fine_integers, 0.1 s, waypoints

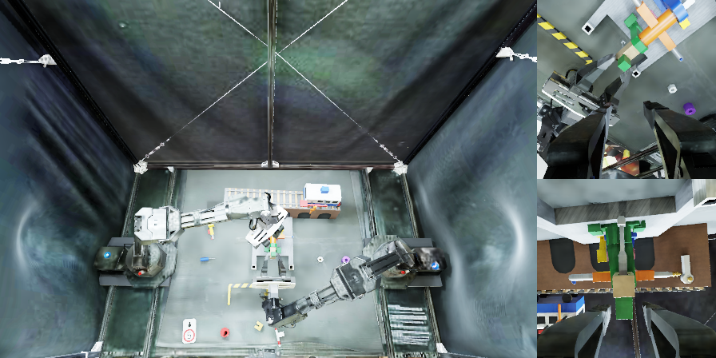R -1 -11 111, 97 3 -24, 0 99 11, 30. L 27 -5 235, -15 -7 -99, 74 -67 -7, 28. Camera -228 7 1228, 44 0 -90, 0 -100 0
-73,-1118,11067,741,18153,976,3040,2744,-487,23541,28578,12700,-2681,2830

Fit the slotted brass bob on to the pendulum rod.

-1073,-1123,11564,753,18149,942,3120,2740,-492,23490,28653,12621,-2628,2878
